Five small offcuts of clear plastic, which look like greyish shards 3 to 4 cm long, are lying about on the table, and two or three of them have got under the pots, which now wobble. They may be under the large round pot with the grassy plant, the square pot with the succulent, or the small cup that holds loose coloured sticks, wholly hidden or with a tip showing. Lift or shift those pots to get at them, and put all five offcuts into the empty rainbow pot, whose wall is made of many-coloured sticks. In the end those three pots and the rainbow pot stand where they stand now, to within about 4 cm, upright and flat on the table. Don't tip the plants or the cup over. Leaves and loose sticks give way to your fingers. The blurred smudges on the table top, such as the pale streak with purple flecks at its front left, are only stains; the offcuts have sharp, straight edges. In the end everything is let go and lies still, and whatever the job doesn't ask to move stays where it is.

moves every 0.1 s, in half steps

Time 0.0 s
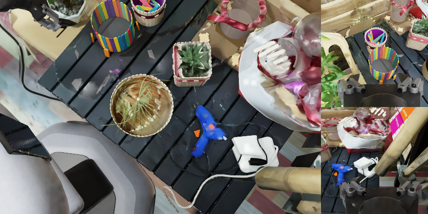C579 R548732225547561564581499441090e459638124 L446729353552582522540499408090e328633309

L497522485495490506460
L493544468488480511460
L497574439479468519460e533572492
L496594425475458523479e550576519
L495606414471456525491
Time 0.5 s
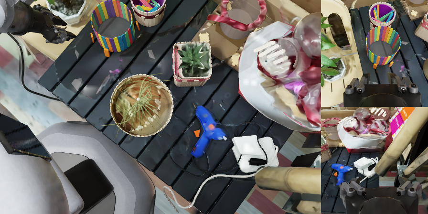C579 R548732225547561564581499441090e459638124 L443745341532592521565495424041e336646307

L493612413469454526500
L496612415471452528500e581608458
L495610417471452528500e585596457
L495596429475460523500
L494584442480466520500
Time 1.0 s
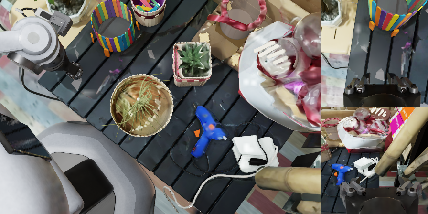C579 R548732225547561564581499441090e459638124 L440771321504600505590498457040e353669298

L496558468487478512500e536526510
L499540483493490505500e514502541
L495520503
L497508497
hold
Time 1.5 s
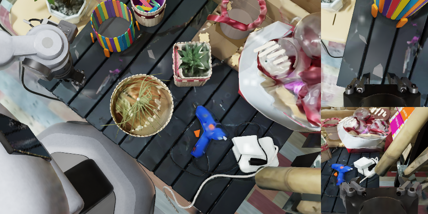C579 R548732225547561564581499441090e459638124 L440778318500600500593500463040e357671301

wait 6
L498510499
L495518496
L495518496e501492535
L498512496e502488547
L497504503
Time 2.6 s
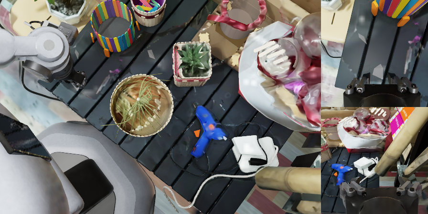C579 R548732225547561564581499441090e459638124 L440780317501600500593499464040e357670306

L497504500
L497504500
L497504500
L497504500
L497504500
L497504500
L497504500
L497504500
L497504500
L497504500
L497504500
L497504500
L496502502
L494500500
L494500500502498501494
L494502500502498501494e501490533
L497502497500500500489e501488538
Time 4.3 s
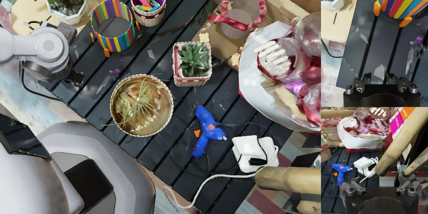C579 R548732225547561564581499441090e459638124 L439780318500600501594500465034e357669309

L500502497499502502492
L503502497500500500488
L503502497500500500488
L501502496498500499488
L500502494497500500488
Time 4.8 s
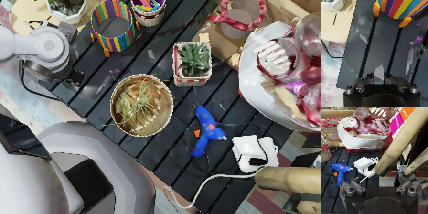C579 R548732225547561564581499441090e459638124 L439781318500600501593500464024e357668311

L500502494499500502494
L498502496500500500494
L497484497500500500494
L497468497500500500504
L503452505e489480528
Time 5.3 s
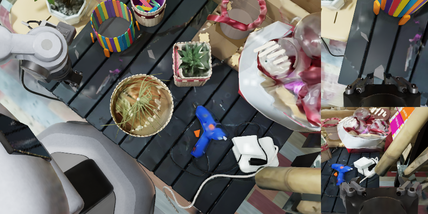C579 R548732225547561564581499441090e459638124 L438777317500600500593500464024e356667312

L506448505e491476535
L505466507
L506486502
L503496503
L503498503
L502498504
L500498503
L500498503
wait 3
L506476508500502500500
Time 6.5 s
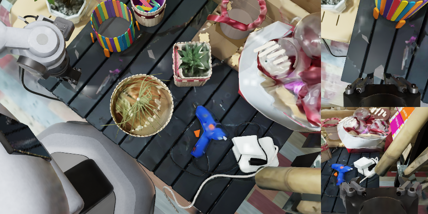C579 R548732225547561564581499441090e459638124 L439771317500600501593501464024e355664317

L513454516500506500500
L528420532500510497500
L531398540500512497500e511464573
L539398550503512497500e519458585
L539408550504514498500
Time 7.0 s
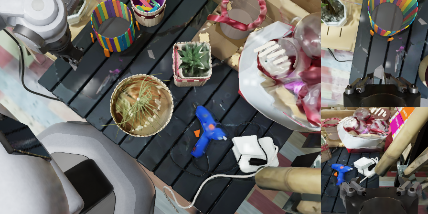C579 R548732225547561564581499441090e459638124 L444751326500600500590500456024e358658330

L550444559501514498500
L563472578501512498500e555490558
L571494598501510498500e569492564
L572500607502514501500
L559516591502510501500
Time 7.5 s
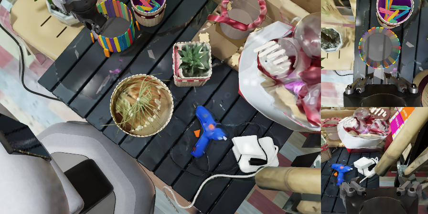C579 R548732225547561564581499441090e459638124 L460745346500600500584500446024e371656342

L549530569500508500500e556498533
L529568543499510502500e547498525
L518594537502512501500
L505602515500508503500
L499590507e536508507
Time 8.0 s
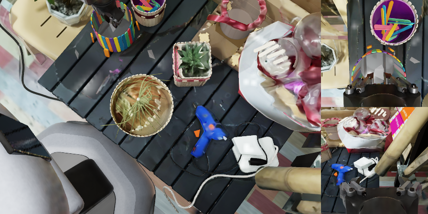C579 R548732225547561564581499441090e459638124 L467763355502600501579499439024e382658345

L497568503e529500512
L495552503
L497530500
L498516496
L500506497499502502514e515476526
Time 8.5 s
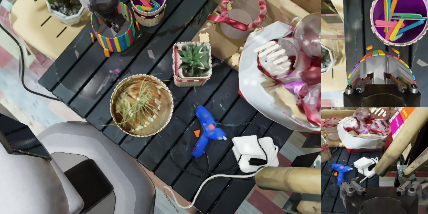C579 R548732225547561564581499441090e459638124 L467772355501600500579500439025e386658347

L500504497499502502507e517468533
L496502507
L496504502
hold
hold
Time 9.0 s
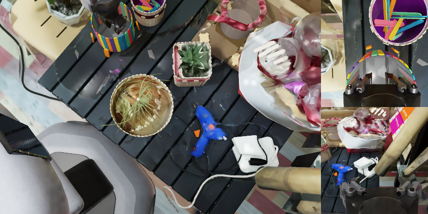C579 R548732225547561564581499441090e459638124 L467772356500600501579500439031e388655350

hold
hold
hold
hold
hold
L500472500
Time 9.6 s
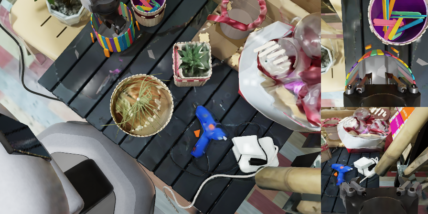C579 R548732225547561564581499441090e459638124 L467772355499600500579501438031e388654351

L500446500500502500500
L513406500500508497500
L521380494500510497500e489438541
L547386482501510496500e514446539
L560408470503512497500
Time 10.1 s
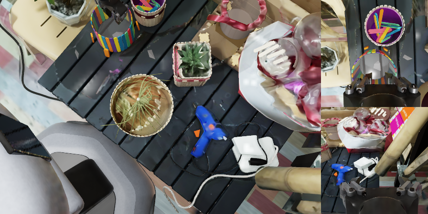C579 R548732225547561564581499441090e459638124 L471749353500600500576500435031e388645357

L584454448501512498519
L603484438501512498519
L589530442498512499513e595522497
L567562462500510500500e583512495
L530602486502508504500
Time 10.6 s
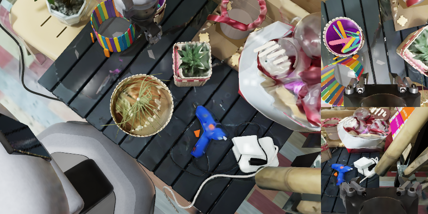C579 R548732225547561564581499441090e459638124 L492753341502600500569499427049e406650356

L516626490500508503500
L498622496500508503500
L494604495500506503500e541516483
L496568499e538500496
L496540507
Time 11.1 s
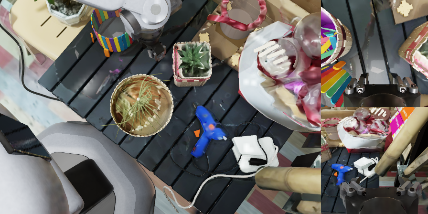C579 R548732225547561564581499441090e459638124 L493777340501600500565500424049e416655351

L500516506
L500506500
hold
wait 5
L500508500
L500518500500502500500
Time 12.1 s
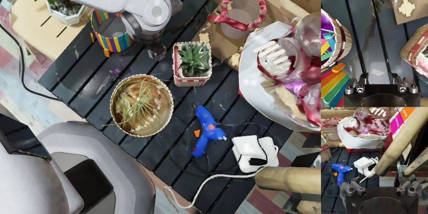C579 R548732225547561564581499441090e459638124 L493779340501600501565500424049e417656351

L497516500499502502495
L496508499499502502495e519480511
L499500502500500500490e517478514
L496500502502500501492
L496502502500500500495
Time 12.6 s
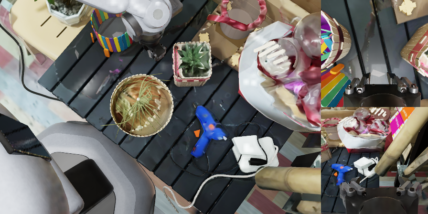C579 R548732225547561564581499441090e459638124 L493781340500600501564500424039e420654352

hold
hold
hold
L496502499500500500494
L496502499500500500494
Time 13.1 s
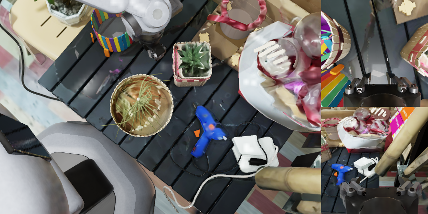C579 R548732225547561564581499441090e459638124 L493780340501600501564500423036e420654352

L497502497499500502488
L498500496499498502488
L498500496500498500488
L498502499500500500494
L498502499500500500494
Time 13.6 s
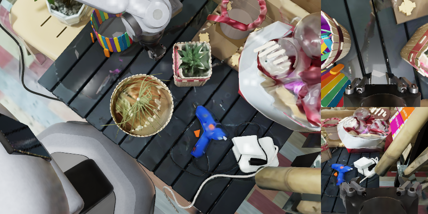C579 R548732225547561564581499441090e459638124 L493781340501600501564500423034e420654352

L497484500499500502494
L497468500500500500504
L502454504
L507448504e501462527
L509464502e507468519
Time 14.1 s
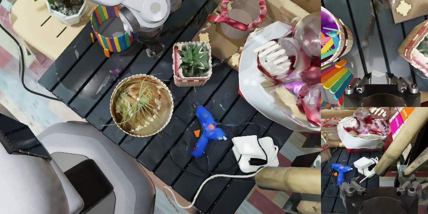C579 R548732225547561564581499441090e459638124 L493773339501600500564499424034e418650355

L505484507
L500498503
L502496504
L502496504
L502498504
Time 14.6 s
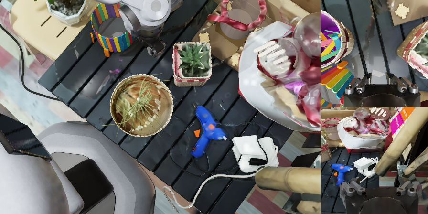C579 R548732225547561564581499441090e459638124 L493772340501600500564500423034e418648357

hold
hold
L493474505500502500500
L488450508500504500500
L485412511500508500500
L484386510498512499500e463430540
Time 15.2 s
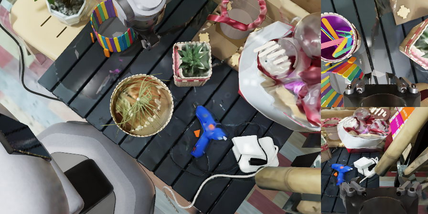C579 R548732225547561564581499441090e459638124 L489760342499600500562501421034e413642360

L483386514500512497500e460424540
L473400516501512498500
L451440524500512500500
L435470536498512499500
L428510538500510500500
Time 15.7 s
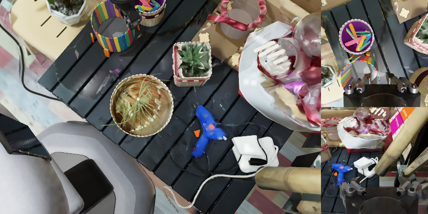C579 R548732225547561564581499441090e459638124 L478744350501600501554500416034e401629367

L434536533500510500500e466472505
L443576520499510502500e496492502
L452602528500510503500
L464604517500506503500
L474590509500504503500
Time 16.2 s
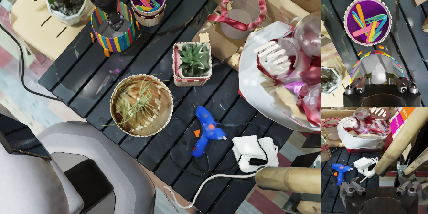C579 R548732225547561564581499441090e459638124 L468763355501600500547499412034e399629366

L489568504e538516496
L494554500e543508500
L499528504
L499512504
L503504503500500500514
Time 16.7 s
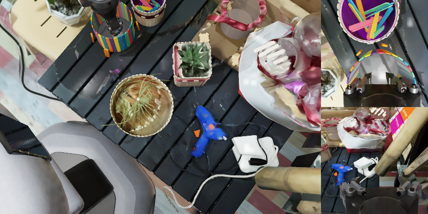C579 R548732225547561564581499441090e459638124 L466772355501600500547500412035e404631366

L503504500500500500507e526484507
Le526484507
hold
hold
hold
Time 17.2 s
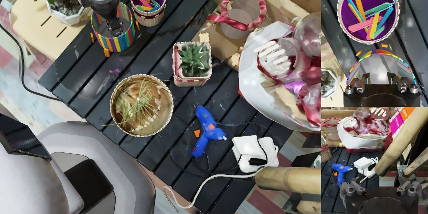C579 R548732225547561564581499441090e459638124 L467772355501600500547500412041e407629367

hold
hold
hold
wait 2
L500472500500502500500
L500444500500504500500
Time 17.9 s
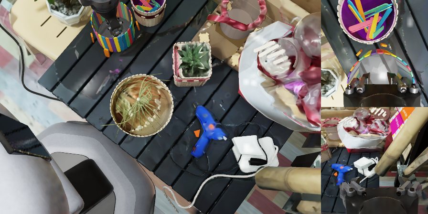C579 R548732225547561564581499441090e459638124 L466769356500600500546500411041e405627367

L487404491500508500500
L473380479498510499500e439422516
L462390467500510497505e433424511
L452410464498510499505
L430454450497510500500
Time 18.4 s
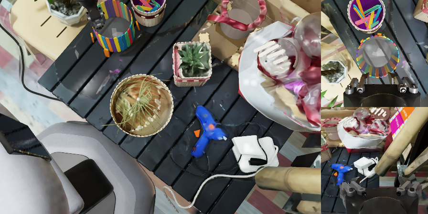C579 R548732225547561564581499441090e459638124 L457746351500600501539500408045e392613369

L418484448500510500500
L424530450499508502500
L443560462497508500500e506510500
L457600473499510502500e540532505
L458626482500510503500
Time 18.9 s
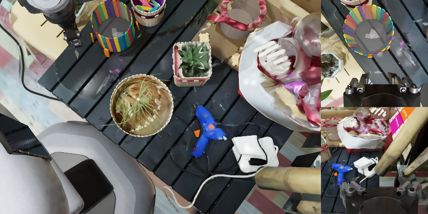C579 R548732225547561564581499441090e459638124 L444759342502600500531500405045e389615368

L462622486500508503500
L464604490500508503500
L480568496
L487544500
L496520502
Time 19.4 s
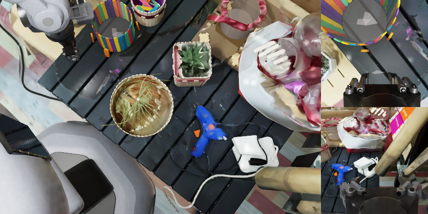C579 R548732225547561564581499441090e459638124 L439778340501600500527500404045e397626367

L497508500
hold
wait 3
L500508500
L500516500
L499512502500502500495
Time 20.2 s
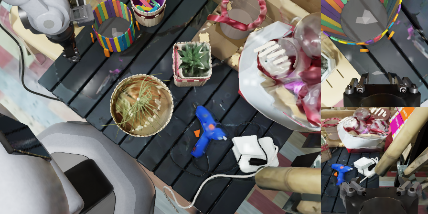C579 R548732225547561564581499441090e459638124 L439780340501600500526500404045e398628367

L499506502500502500495
L499502502500500500490
L498502499500500500492
L498502499500500500488
L498500499500500500488
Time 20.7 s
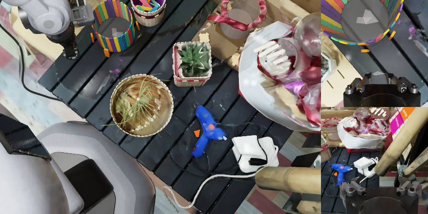C579 R548732225547561564581499441090e459638124 L439780341501600501526500403032e399628367

L498500496500500500488
L500500494499500502488
L500500494499500502494
L498500496500500500494
L498484499500500500494
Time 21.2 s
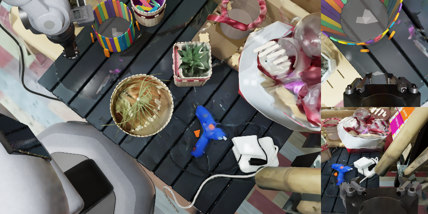C579 R548732225547561564581499441090e459638124 L439780340500600500526500403031e398627367

L500468497500500500504
L502454504
L503450503
L503468503
L502488501
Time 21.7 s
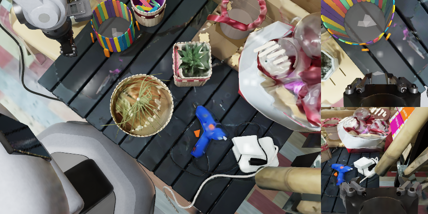C579 R548732225547561564581499441090e459638124 L439772340501600500526500403031e394622368

hold
L499498504
hold
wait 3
L505476504
L510450506
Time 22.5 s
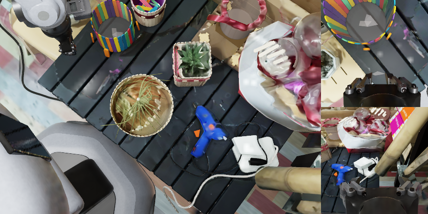C579 R548732225547561564581499441090e459638124 L438769341500600500526501403031e393620368

L525412511
L536386513
L548388518
L548402518
L565438529
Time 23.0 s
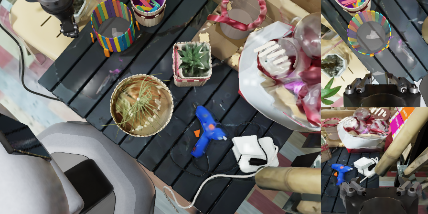C579 R548732225547561564581499441090e459638124 L446745345499600500526500403031e386610369

L584468540e558476516
L584508546e588488518
L572536549
L551576539
L544604532
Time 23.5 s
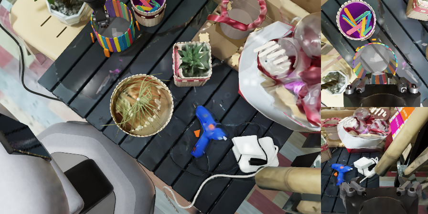C579 R548732225547561564581499441090e459638124 L464753353501600500526500403031e403611371

L527604523e589546492
L517590517e576538489
L504568514
L496556507
L499532504
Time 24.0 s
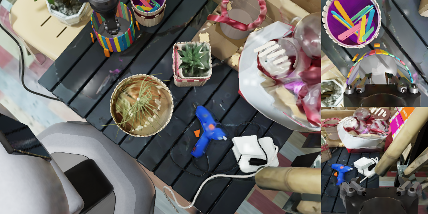C579 R548732225547561564581499441090e459638124 L467771355500600500526500403031e417620369

L500516503e527496497
L503506503500500500514e530486499
L503502505500500500507
L502500504
hold
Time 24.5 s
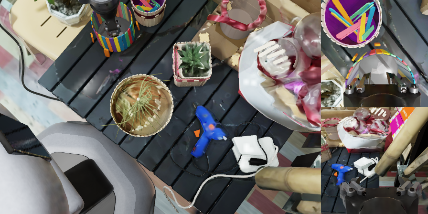C579 R548732225547561564581499441090e459638124 L466772355500600500526500404038e421619368

hold
hold
hold
hold
L503472500500502500500
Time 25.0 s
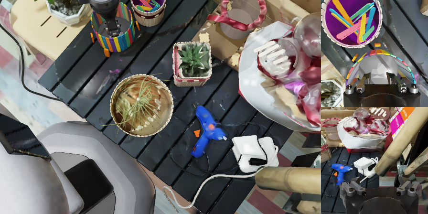C579 R548732225547561564581499441090e459638124 L466771355500600500526500403038e420618368

L503444500498504499500
L509404487496506499500
L511380472496506499500
L532380438493508496492
L543392410493510496492e514428502
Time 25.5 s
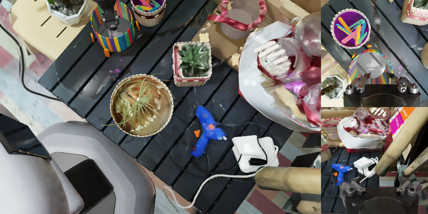C579 R548732225547561564581499441090e459638124 L470747348501600496523496403034e415604371

L554426385493512496494e558450494
L557456375494512498500
L550484371493510499500
L556494374493510499500
L540500405496508499500e578508477
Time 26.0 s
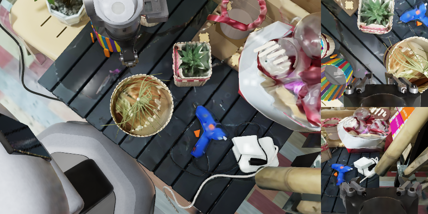C579 R548732225547561564581499441090e459638124 L483739319502600491515491402030e431601368

L530500434498506499500e559500480
L509500474
L503500490
hold
hold
L501518498
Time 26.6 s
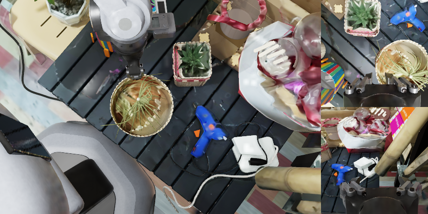C579 R548732225547561564581499441090e459638124 L485740314502600491514491401030e438601365

L501536498
L500550500
L499556504
L499550504
L499542504e523516488
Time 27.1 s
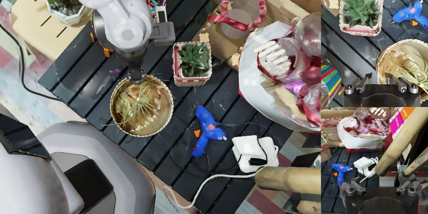C579 R548732225547561564581499441090e459638124 L486751314502600490514490401030e441608364

L499524502500500500470e519504490
L497510503500500500470
L500502503500500500481
L503500503500500500495
hold
